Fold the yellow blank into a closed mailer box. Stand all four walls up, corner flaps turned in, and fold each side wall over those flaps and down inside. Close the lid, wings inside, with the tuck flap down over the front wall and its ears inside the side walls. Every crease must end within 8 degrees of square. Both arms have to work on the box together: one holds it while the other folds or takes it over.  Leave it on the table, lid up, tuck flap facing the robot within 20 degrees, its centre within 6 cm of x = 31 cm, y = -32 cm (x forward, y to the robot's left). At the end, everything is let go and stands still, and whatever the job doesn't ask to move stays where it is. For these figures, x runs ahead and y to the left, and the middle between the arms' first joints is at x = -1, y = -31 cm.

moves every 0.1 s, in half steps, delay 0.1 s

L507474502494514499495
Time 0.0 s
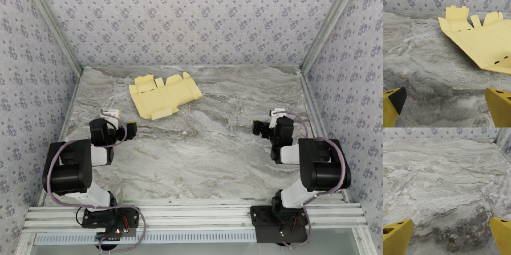C559 R585724392505550587600498496093 L428722391513547587599492489093

L514450504489528499495
L535428515488544497491
L550414521488552494494
L572440514482558494491
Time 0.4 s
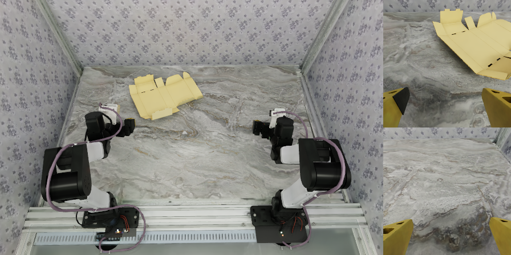C559 R585724392505550587600498496093 L430713395524550583597492477083

L582462504474558493494
L592476503474558493491
L599488506471560492494
L603500505471562492491
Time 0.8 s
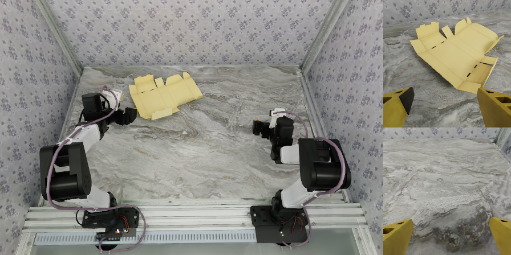C559 R585724392505550587600498496093 L439706400543556571589488456072

L599500503471560492494
L598500504473560491492
L597500503474558490495
L572504491480544491500
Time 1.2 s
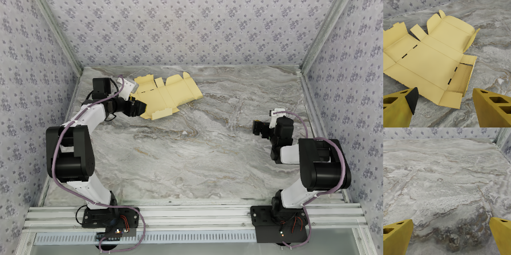C559 R585724392505550587600498496093 L450706405557562554577482439063

L567508485480540491494
L562506484481538489494
L563502496484538490500
L553502489486532488500
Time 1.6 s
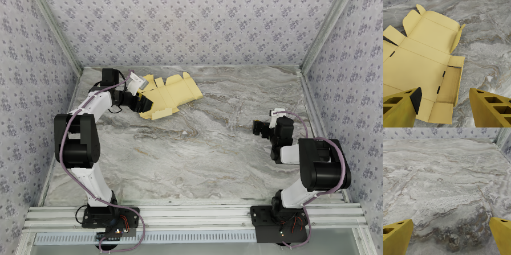C559 R585724392505550587600498496093 L458707407565565539566477429056

L546506484486528488494
L540508483487526490494
L538508487487526490500
L537506486487524490500
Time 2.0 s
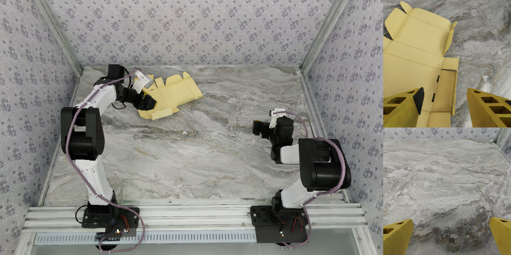C559 R585724392505550587600498496093 L463709409569566530559473424050

L534506485488524489500
L533504484488522489500
L534506485488522489500
L532502482488518489500
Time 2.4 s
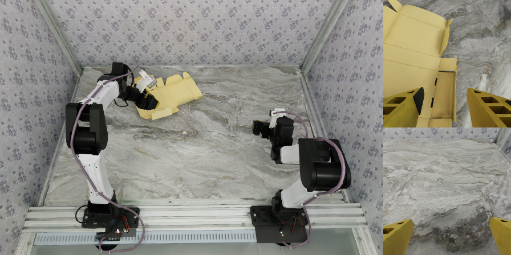C559 R585724392505550587600498496093 L465711410570567523553471420050

L529498482490516487500
L523496481491512489500
L522494483493510488500
L520494484493510488500
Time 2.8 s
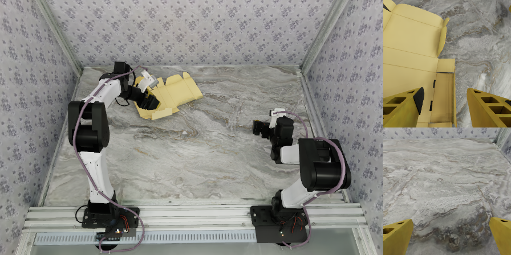C559 R585724392505550587600498496093 L466711410571567520550471419050

L520494484491508489500
L517494486493508491500
L513496490495506494500
L508498494
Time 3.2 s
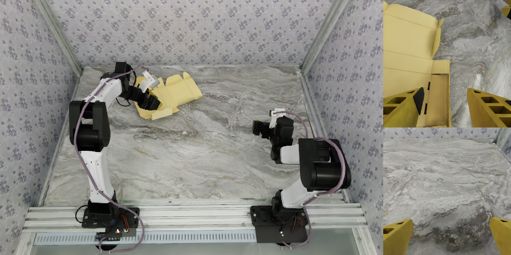C559 R585724392505550587600498496093 L468711408574565516547467418050

L502500496
L500500500
hold
hold
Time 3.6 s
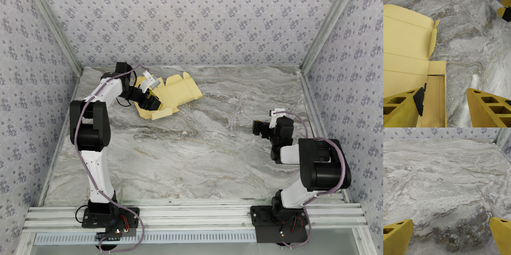C559 R585724392505550587600498496093 L469711407576564514545465418050

hold
L501526492501498502494
L504550482501498502494
L504572469500500500492
L505574468503498500495
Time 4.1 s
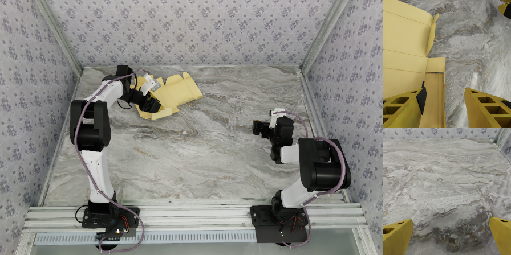C559 R585724392505550587600498496093 L469716405575564512545463418044

L503542488508498501486
L501514502510498500488
L500494513513498500493
L499492508508496501500
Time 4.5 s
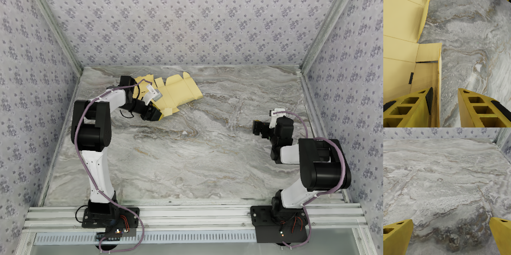C559 R585724392505550587600498496093 L470724401576565511544463418029

L499494506506496501500
L497494502
L497496500503496500489
L497494500503498500489
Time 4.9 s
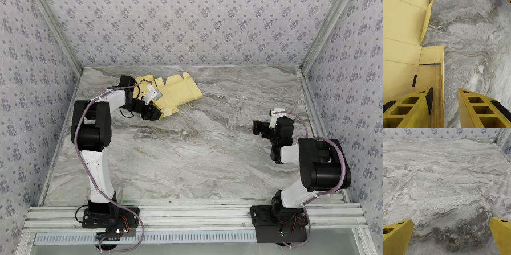C559 R585724392505550587600498496093 L470724402576564513544464418026

L498490501503498500494
L498486504
L500486503
L498490501
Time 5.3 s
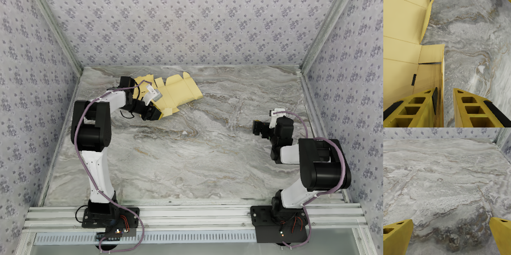C559 R585724392505550587600498496093 L470724402576564514545464418018

L497496500501500502490
L499502498500500503490
L499504498498500501495
L499504498
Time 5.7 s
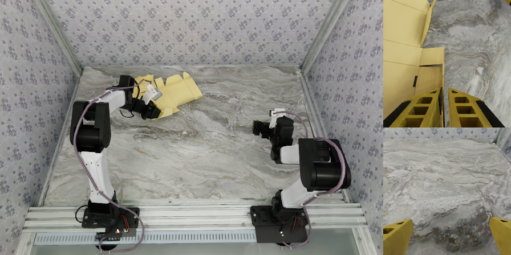C559 R585724392505550587600498496093 L470723402576564514545465418006

L499504498
L499504498
L499504498498500501494
L499504498498500501494
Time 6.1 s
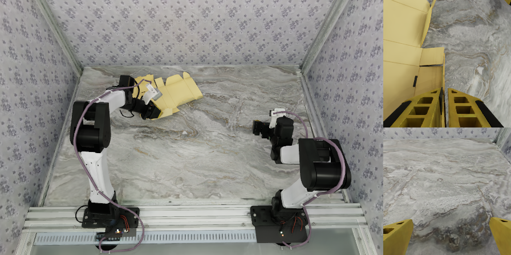C559 R585724392505550587600498496093 L470723402576564514545465418003

hold
hold
hold
L511502494498494501499
L520502489500488500499
